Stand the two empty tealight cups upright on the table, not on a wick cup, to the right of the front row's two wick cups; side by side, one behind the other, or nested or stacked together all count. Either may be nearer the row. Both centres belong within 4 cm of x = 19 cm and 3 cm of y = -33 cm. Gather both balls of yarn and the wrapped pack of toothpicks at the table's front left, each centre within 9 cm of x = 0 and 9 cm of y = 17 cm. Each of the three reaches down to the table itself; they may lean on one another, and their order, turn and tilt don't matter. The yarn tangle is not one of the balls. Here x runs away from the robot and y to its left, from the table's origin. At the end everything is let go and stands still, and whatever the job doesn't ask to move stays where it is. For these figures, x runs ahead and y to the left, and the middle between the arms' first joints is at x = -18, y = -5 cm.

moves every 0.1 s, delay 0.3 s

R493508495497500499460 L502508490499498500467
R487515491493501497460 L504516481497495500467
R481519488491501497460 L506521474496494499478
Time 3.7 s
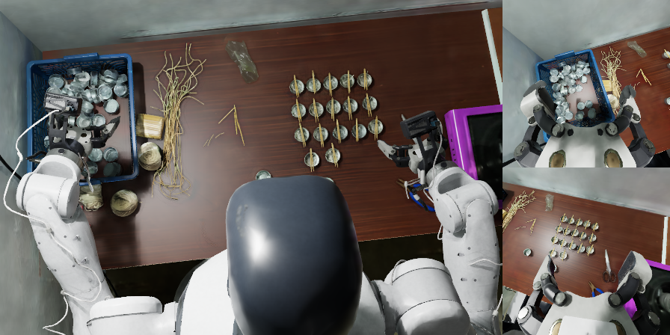C580 R585838330465556575592503540121e612816204 L415833337514556581598502482120e431827216

R478519488491500497462 L507521473496494499495
R478520488491500497474 L507522472496494499500
R478519488491500497487 L507521473496494499500
R478519488491500497500 L507522472496494499500
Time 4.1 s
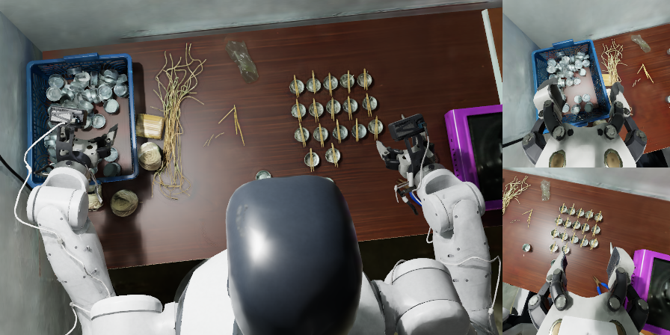C580 R580845326469565570593504537072e612816205 L417839330508560580599501489088e436828210

R478519489492500497500 L508522472496494499500
R478519489492500497500 L508523472495494499500
R479520488491500497500 L508522473496494499500
R479520489491501497500 L507521473496494499500
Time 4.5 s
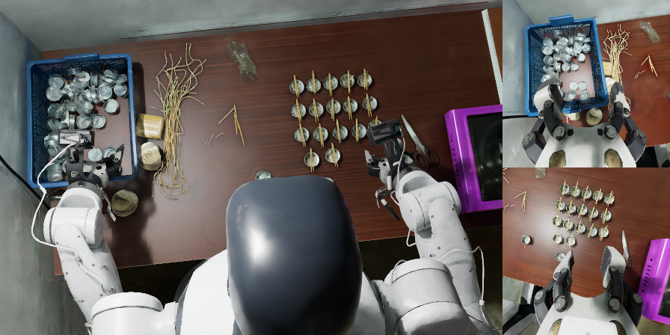C580 R573854321474575561594504535053e612818208 L419848319501564577600500498088e444826199

R479520489491501497500 L507522472495494499500
R478520489491500497500e500508521 L507522472496494500500
R479521489491501497500e501507522 L508522472496494499500
R480521489491500496500 L508523472495494499500
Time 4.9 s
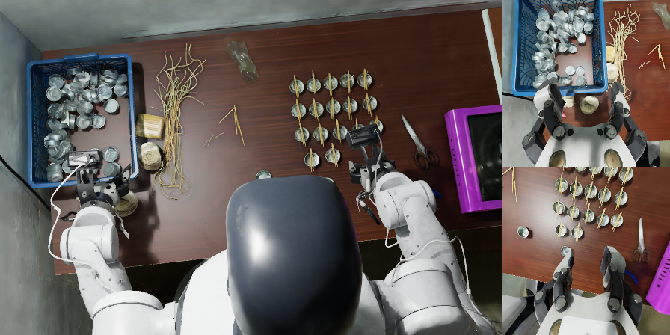C580 R565862315480584551594503533053e611821213 L421856308495568573600499507088e453823189

R481520489491500497500 L507521474496494499500
R487511494495500499500 L506513483498497499500
R489509495496500498500e502502516 L504511485498497499500
R490511494495501498500e503502519 L503511485498496500500
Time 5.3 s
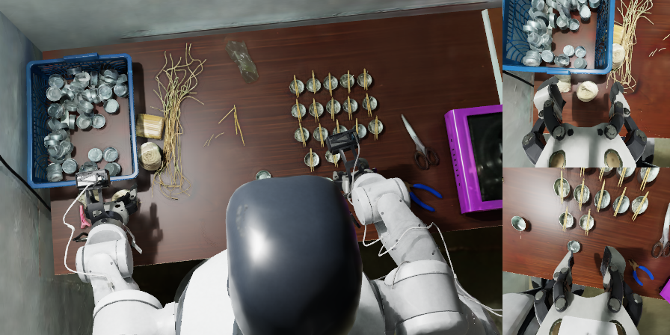C580 R558871310485591539595502531053e610825221 L423865297489572568599500516088e460818182

R490511495495500498500 L504512485497497500500
R492509497496500498500 L504510488498498499500e497492491
R492507497497500499500 L503508491499498499500e494493491
R494505497498500499500e506498513 L503507491498499500500
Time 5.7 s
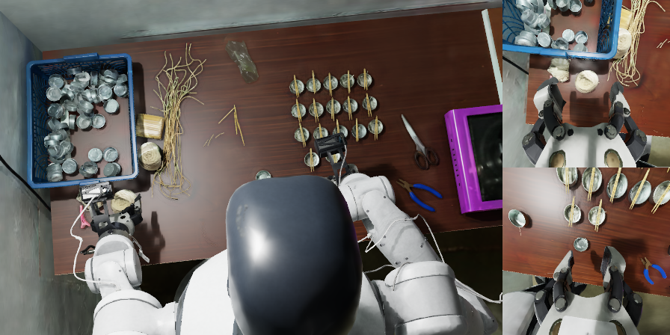C580 R553876307488594532595502530053e609826226 L425870291486574565598500521088e464814178

R496504498498500499500e509496515 L503506493
R498504499 L502505495499499500500
R497504499498500499500 L501505495
R497504498 L501504495499498500500e496496495
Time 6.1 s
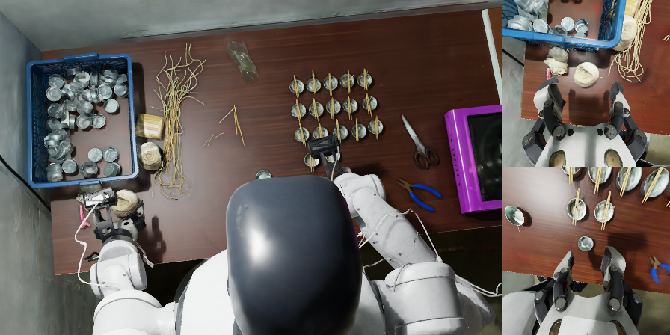C580 R550879305490595528596502529053e608827229 L426873287485576563597500523088e464812175

R496503499e508496513 L501504494e495496495
R497503499499500500500e511494515 L502504496
L501502498
hold
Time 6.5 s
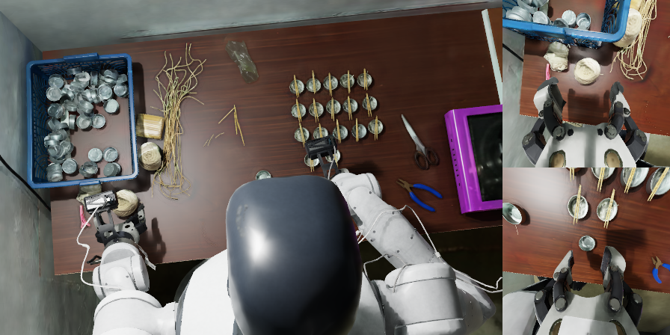C580 R549880305490596526596502529053e609827232 L426874286483576562597501526088e464810174

hold
hold
R500510501 L499510506
R500520503 L497520514
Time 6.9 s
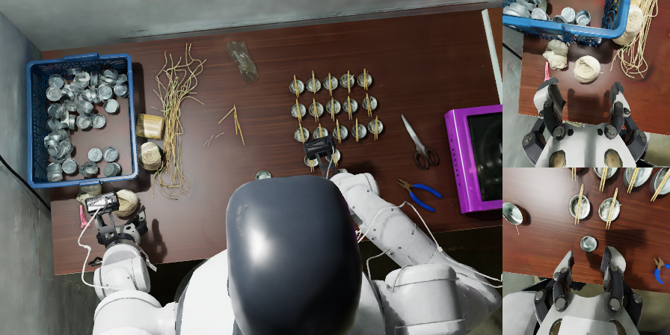C580 R549881305491596526596501529053e612826235 L427875285483577562597501526088e463810173

R500521501 L496522517
R500518499e503498505 L496518516
R499515499e505497507 L496514513
R501512501 L497511511
R500507501500500500478 L498506506500500500460
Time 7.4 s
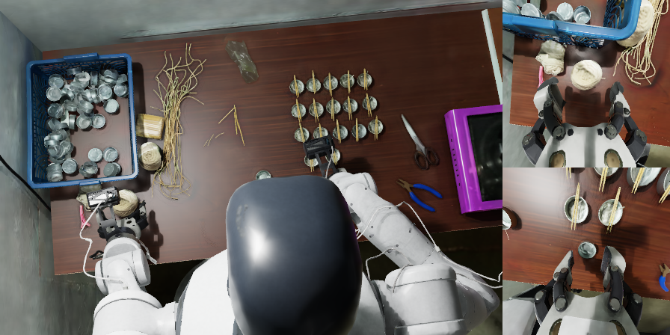C580 R549887306491596526596502529053e611826235 L425882289483577562597500526088e462814177

R500502500500500500478 L499502502500500500460
R499500500500500500486 L500500501500500500472
R499500500500500500493 L500500501500500500490
R499500500500500500493 L500500501500500500495
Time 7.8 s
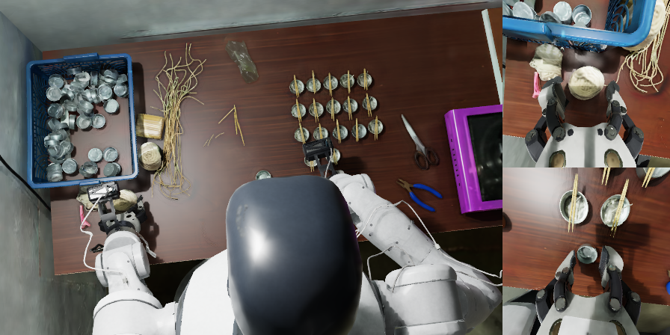C580 R549891306491596525596501529041e612825236 L424886292483577562597500526067e460817181

R499500500500500500493 L500500500500500500495
L500500500500500500495
R500491500 L502489490500500500506
R500481499 L505477481
R500478501e512492510 L506473479
R501480502e513491512 L505475480
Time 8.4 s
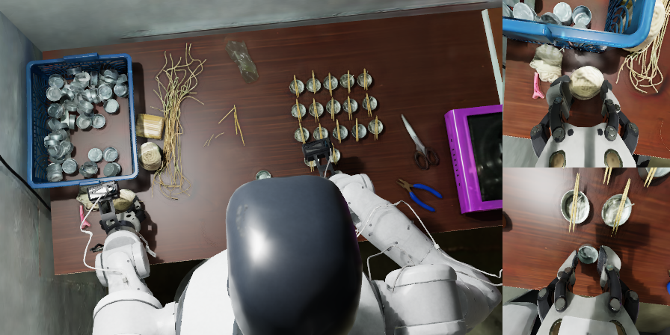C580 R549891305491597525596501529037e612825237 L425885292483577562597500526052e460817180

R501489501 L503486488
R499495500 L501496495
hold
hold
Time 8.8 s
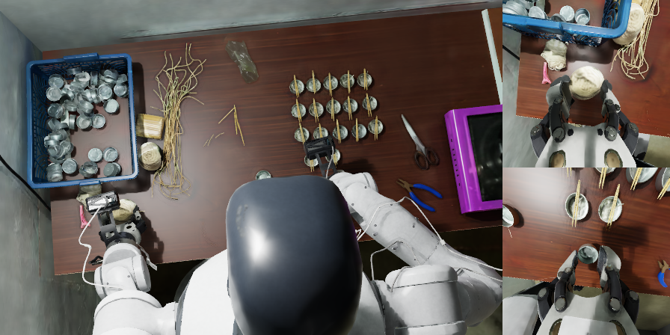C580 R549884305491596525596501529037e615823240 L427876285483577562597500526052e463810173

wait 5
R509500509 L505501492500507500500
R517500519 L510503484500513500500
R525500527 L510505477499516500500
R525500528e513488514 L511506476499518500500
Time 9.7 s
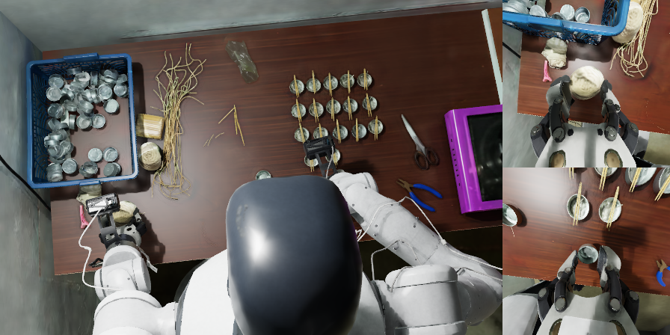C580 R549883305491596525596502530037e616823240 L428875284485577562597500524052e463808172

R526500528e514486516 L510507476499518501500
R527499529 L511508475499518501500
R525500526 L509507478499517500500
R521501523 L506507483499514500500
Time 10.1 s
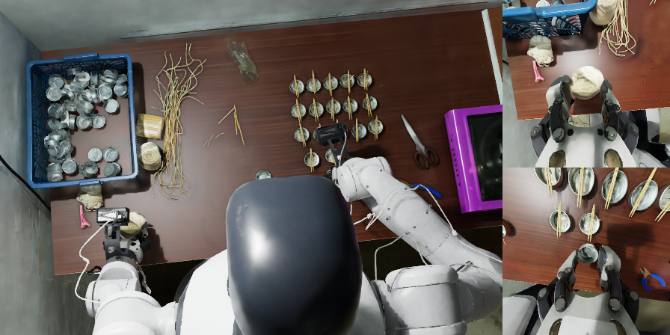C580 R557883314490596524595502530037e619820244 L433876276500576565600500500052e456801165

R516502518e507491510 L504506488499511501500
R510507511e506492508 L502509492499505501500
R507511505 L501511495
R503512501 L502511496
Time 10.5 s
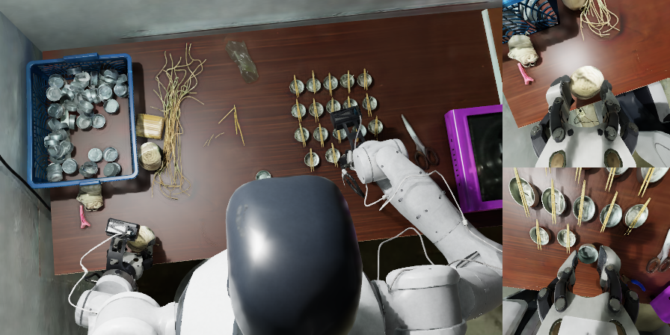C580 R566884323490596525595502530037e621817247 L437878269515576563597500477052e448795161

R501510501 L501509498
R500509501 L501507498
R500505500 L500504499
R500505500e503496504 L500504500
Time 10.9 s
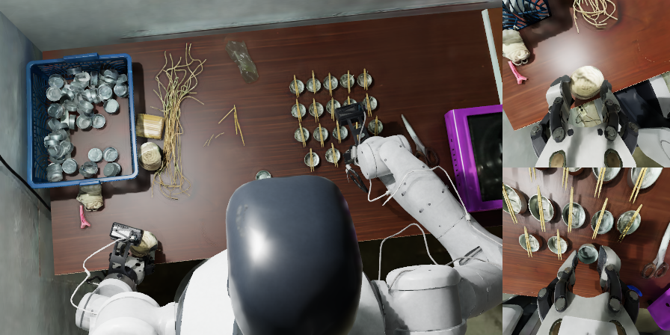C580 R568887326491596526596501529037e623816249 L438882267516577562597500474052e447795161

R500506500e503496504 L499505501
R502506501 L499506501
R501506501 L500506500
R500504500 L500505500
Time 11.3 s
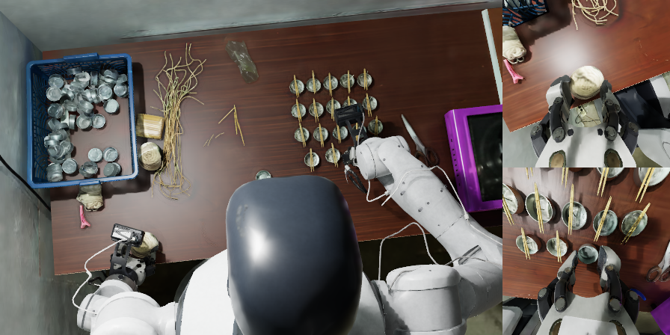C580 R568890326491596525596502529037e622816250 L438884266516577562597500474052e447795161

R500502500500500500514 L500502500500500500533
R500501500500500500509 L499501500500500500533
R500501500500500500506 L499501500500500500523
L499501500500500500506
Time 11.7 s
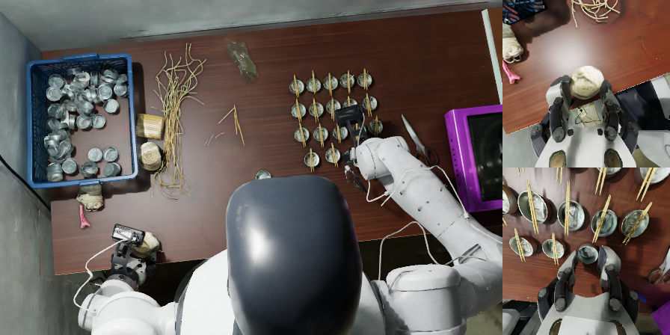C580 R568891326491596525596501529038e623816250 L438885266516577562597500474057e447796162

hold
hold
hold
hold
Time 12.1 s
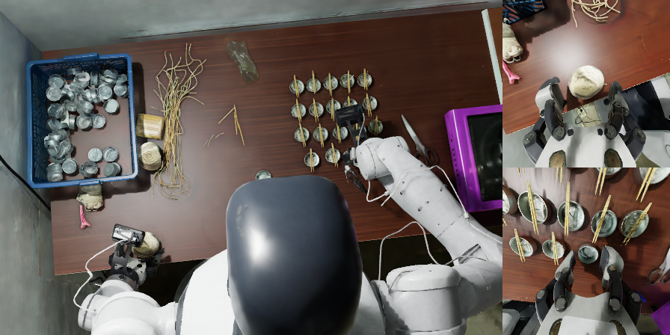C580 R568891326491596525596501529046e623815250 L438886266516577562597500474084e447796161

R500491500 L500485500
R500482500 L500469500
R496477501501500500506 L501463504499502502500
R492477501501500501506 L502466508498504503500
R484484498 L503478515497509506500
R479491497e497499511 L503490518495514509500
R474496494500498500500e495501513 L505495523494515510500
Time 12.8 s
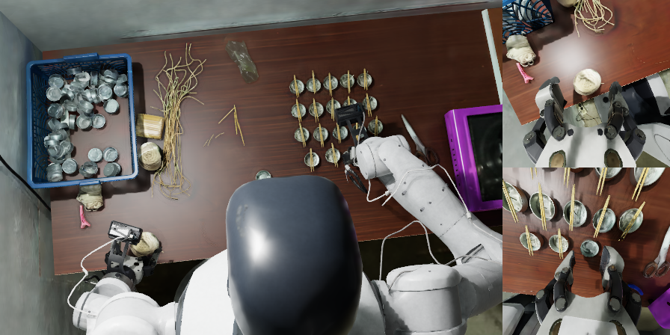C580 R567886325491597525596501529049e623814251 L438875267516578561596501473084e446793160

R474497494 L506496525494515510500
R474497495 L507496526494515509500
R474497494500498501500 L506496526495515509500
R474497494 L505497526495515510500
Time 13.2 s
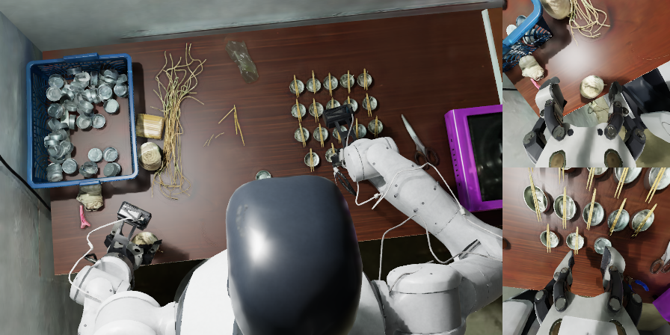C580 R559883323491597525595501530051e622815254 L438872273516585550589509456084e437799166

R474498495e491502513 L505498526494515510500
R474498494501498500500e491502514 L505498526494515510500
R475497495 L505498526494515510500
R474497494 L505498525494515509500e469507553
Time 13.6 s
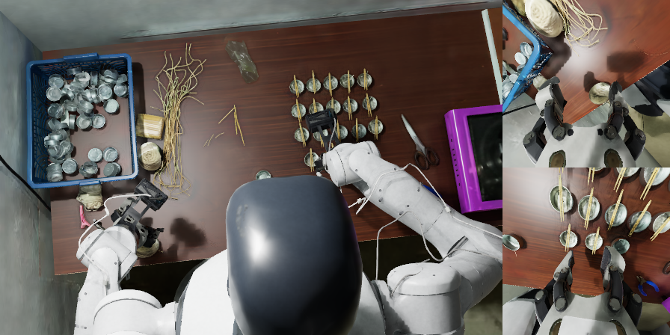C580 R550882320491597524595501531051e617818257 L440871282513592537576515437084e425810181

R474498494 L504498525494515509500e468501555
R475499494500498501500 L502500524494515511500
R476499494 L504500524494515511500
R476498495 L505500523494515510500e457468569
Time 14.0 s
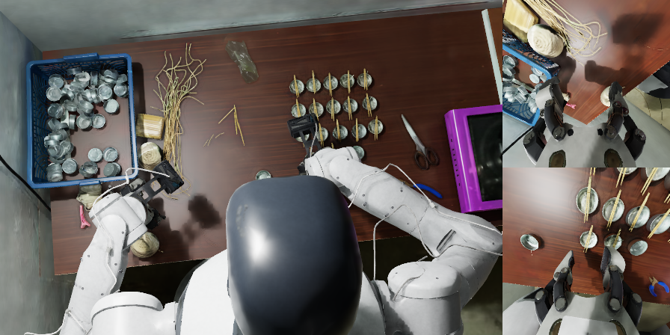C580 R539882318491596525595501533051e612820262 L442870291508596526559516421084e414815201

R475498494 L498500523494515512500e464462570
R475499494500499500500 L499501525494515512500
R476499494 L501500528494515511500
R476499495500498500500 L501501528494515511500e501470562
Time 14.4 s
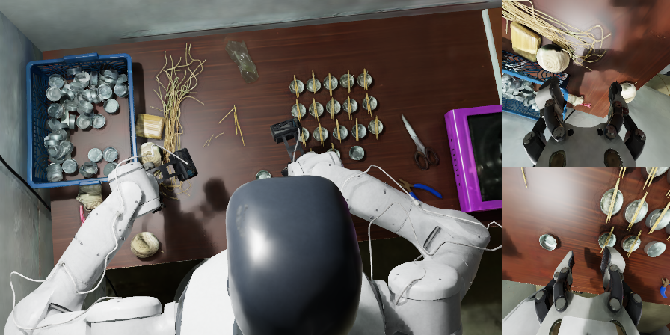C580 R530882315490596525594501534051e606822264 L443871300498599515539514409084e402809226

R477498495 L500501527494514511500
R485499497 L500500519497509508500
R487499498 L501501515498508506500
R488499498 L501503513496509506500e510487526
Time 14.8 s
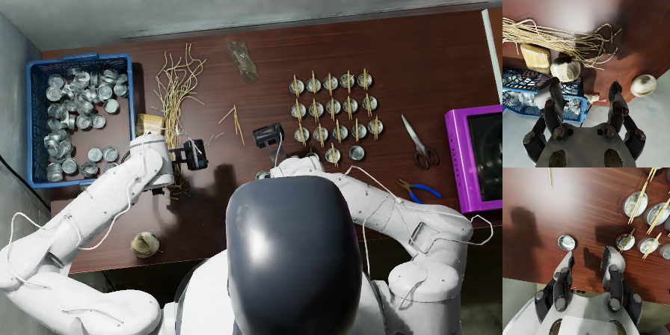C580 R520881312489596524593501536051e599824267 L444872309487599506517508402084e399798249

R487499497 L502502513496508506500e511487526
R490499498 L500501512498506505500
R492499498500499500500 L501502509498505504500
R494499499 L500502506498504503500e507489515
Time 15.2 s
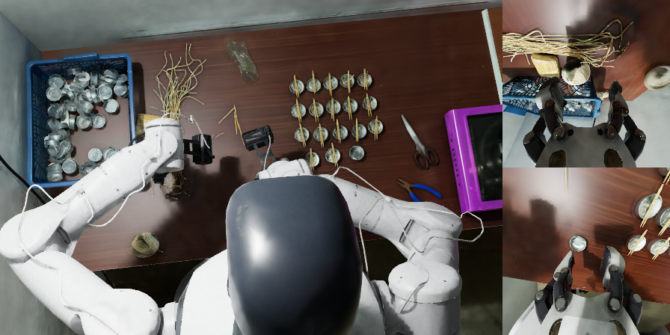C580 R514881311489596524593501536051e595825269 L444873315479598503504504400084e402793261

R495499499 L501501506498504503500e506486516
R495499499 L499500507499504504500
R495499499 L501501506499504503500
R495500499 L501502505498504502500
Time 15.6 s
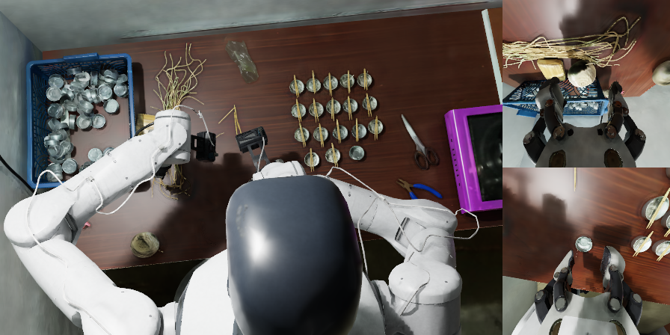C580 R511881310489596525593501537051e592825270 L445873318474597501498501400084e406790267

R497500499 L500501504499502502500e505484513
Le502484511
L497498502
hold
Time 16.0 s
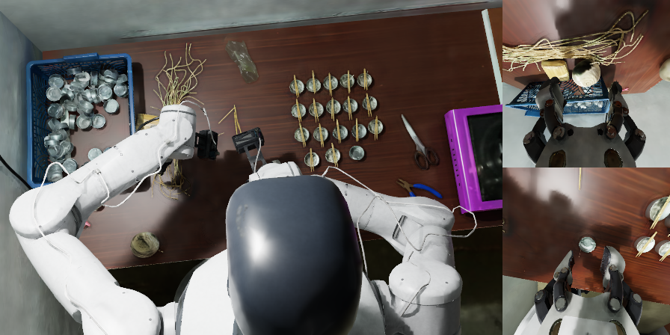C580 R510881309489596525593501537051e591825271 L445874320472596501493498400084e408788271

hold
hold
R499510501 L494511500
R499520501 L489521500
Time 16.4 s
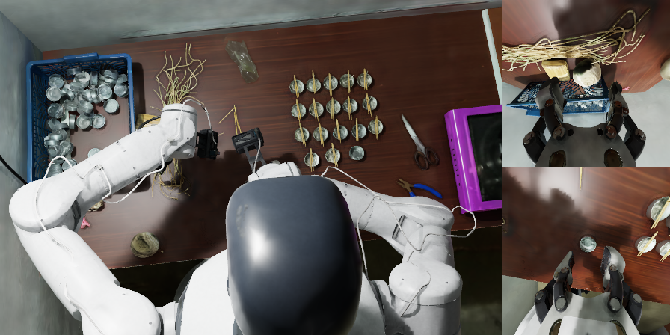C580 R509881309489596524593501537051e591825271 L445874321470596501492499400084e409784273

R500522498 L486525497
R501518498 L488522497e502496503
R500514500 L491517498e502492506
R500513500e494508486 L491512501
R500508499499500500479e495507488 L495506501500500500463
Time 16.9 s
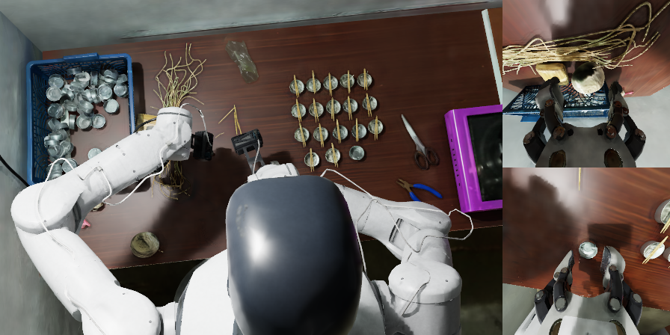C580 R509887310489596525593501537051e590826269 L441881321471596501492499400084e409786273

R500504498499500500479 L498503500500500500463
R500501499500500500486 L500501499500500500475
R501500500500500500492 L500501499499500500490
R501501500500500500492 L500501499499500500490
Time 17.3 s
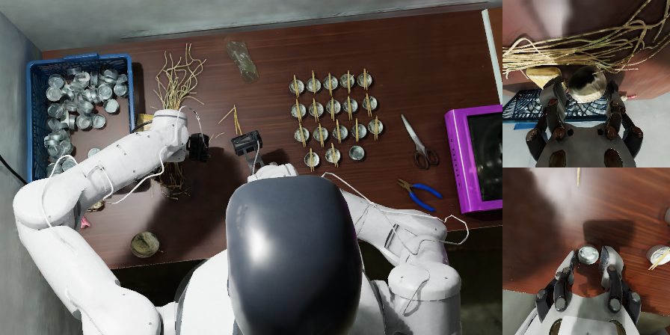C580 R509891310489596524593501537041e588828265 L439885321471596501493499400065e409785274

R500501500500500500492 L500501500500500500490
R501491499 L506489499
R501482498 L512477498
R500479500 L515473501
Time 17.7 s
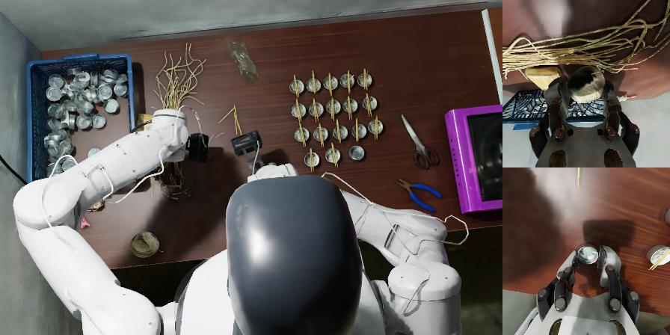C580 R509891310489596525593501538038e588828265 L438885321471596501493499400058e409784274

R500481501 L513475502e502479510
R501489501e501500499 L507486501e502483509
R500496501e499502496 L502494503
hold
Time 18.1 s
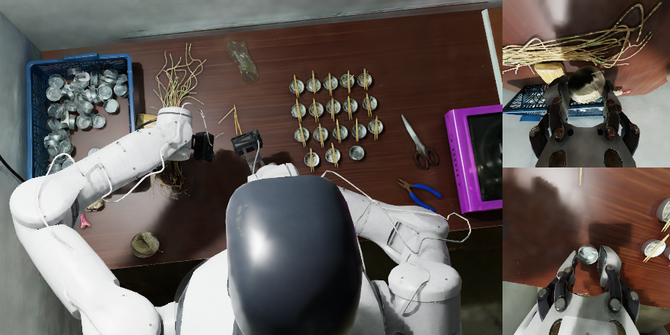C580 R509885309489597524593501537038e589827267 L443877320471596500493498400058e409782275

hold
hold
hold
hold
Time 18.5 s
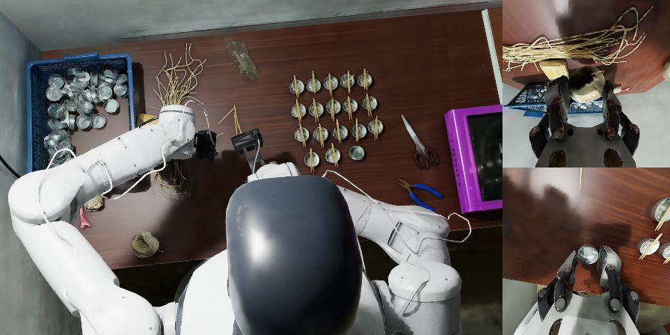C580 R509883309489596524593501537038e590827267 L444875321471596501493499400058e409778277

hold
R513500500500497500490 L504500490
R526500500500494500490 L508501481
R536501500500493500490 L511502474
R537501499500493500490 L511503472e500493503
R537501499500493500490 L512503471e502490505
R537500499500493500490 L510501474
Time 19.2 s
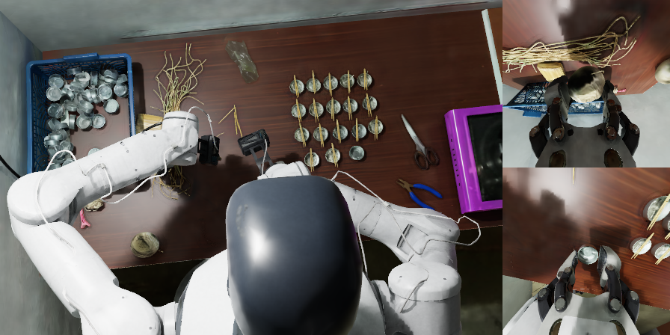C580 R515883309487596524590501543038e596826265 L446875317471596501493499400058e409778276

R537500500500492499490 L512501473
R537501500500492499490 L512502472
R537501501500493500490e534476496 L511503472e506494506
R538501502500493500490e533473496 L511502472e508491509
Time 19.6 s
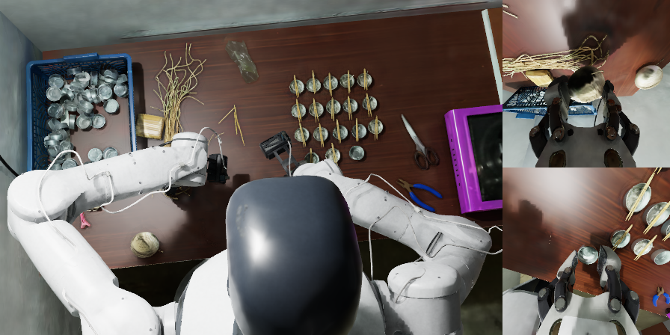C580 R529883309484596522584502554038e610821261 L451876306471596501493499400058e409776277

R538500505500493499490 L511500474
R537499507500493499490 L511501473
R537500509500493499490 L512502472
R536500511500494499490 L512503472e513496511
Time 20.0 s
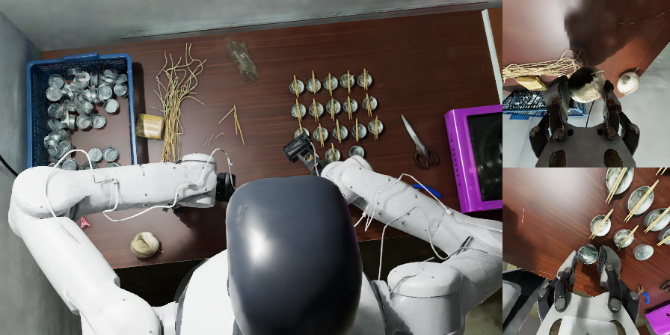C580 R543884309481596520577502564038e623813258 L456877295471596501493499400058e410775279

R536501514500493499490 L512503472e517493513
R536501515500492499490 L510501475
R536500517501493499490 L511501473
R535499519501494499490 L512502471e518501510
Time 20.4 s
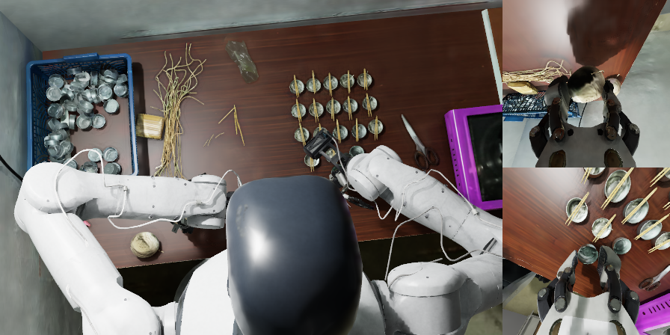C580 R556883313479596517569502572038e631804256 L461878284471596501494499400058e414775281

R533500518500494499490 L511504473e522499512
R529501516500495499490 L508505480
R523501513501496500490 L506505485
R514506508 L504507490e516498508
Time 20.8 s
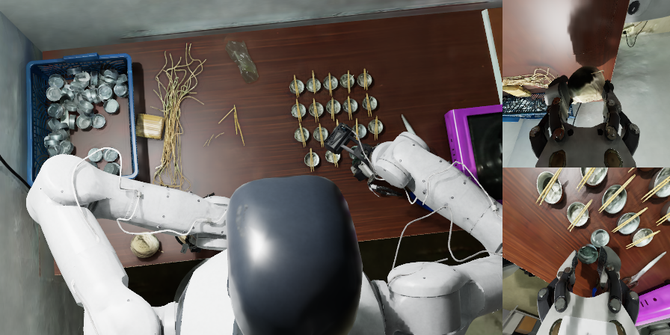C580 R569884318477596514559502581038e635797255 L466878273471596501494499400058e420776284

R509510505 L501509495e517494509
R505512502 L499508502
R503511501 L499506501
R503509500 L500505500
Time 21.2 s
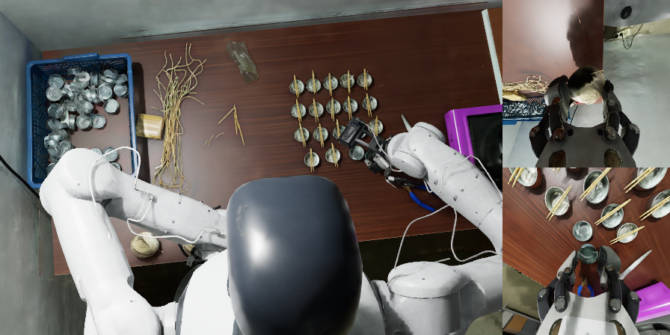C580 R577885322476596514555501583038e636795255 L468881267471596500493498400058e425776287

R502505500 L500504499e510494505
R501505499 L500504499e512493506
R501506499 L499504502
R501507499 L499505502
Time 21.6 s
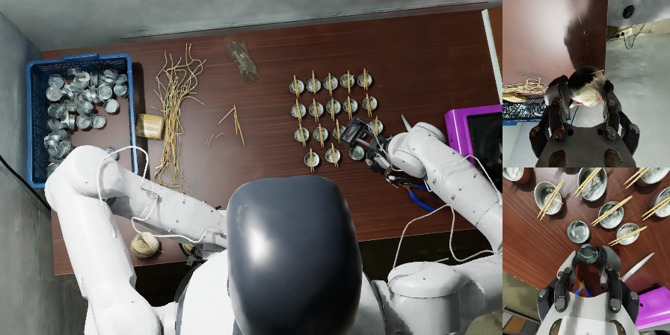C580 R578888323476596514555501583038e635797255 L468883267471596500493498400058e428775288

R501507499e496508498 L500505501
R501506499e497507498 L500504499
R501503500499500500514 L500502499500501500527e508496503
R501501500500500499509 L500501499499501500527e508494504
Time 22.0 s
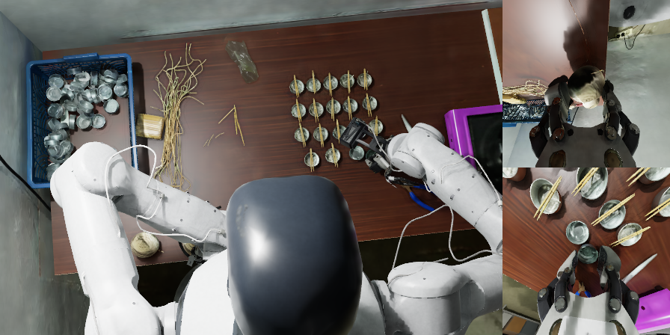C580 R578890323476596514555501584038e635797255 L468885268471596501493499400058e431774290

R501500501500500500505 L499499501500500501519
hold
hold
hold
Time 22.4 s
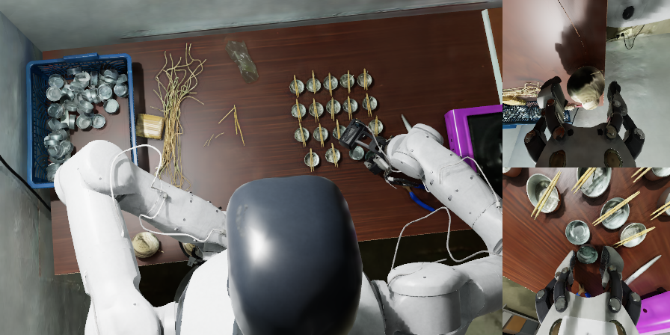C580 R578891323477596513555501584047e634799255 L468885267471596501492498400081e433773291

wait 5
R500488500 L500485500
R500476500 L500469500
R501465501 L499464507500501499492
R502461499 L497466514500501499492
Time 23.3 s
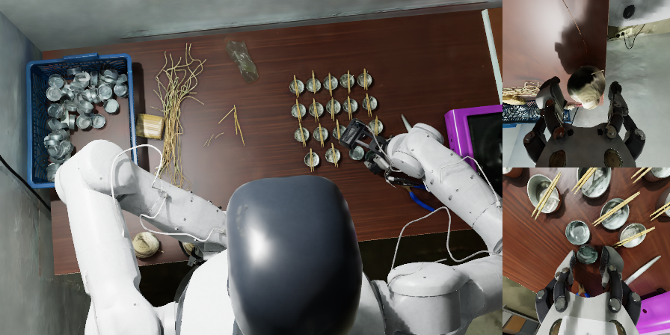C580 R578891323476596513555502584046e635798255 L468884268470595500493498400083e433772291

R503461497 L495481520501500500494
R504462496 L494495523e500483501
R505463496 L493502523500500501500e503487501
R504466497 L490503528501501502500
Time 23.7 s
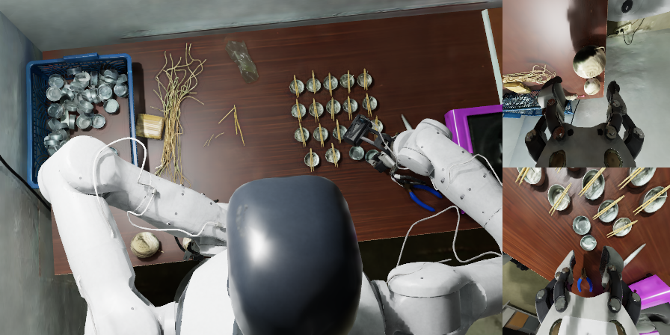C580 R579878322476596513555503584046e638791254 L467872271470595500492498400076e429763290

R504469497 L489504531
R502483498 L488504533501500502500
R501494500 L488504534
L489504533500500502500
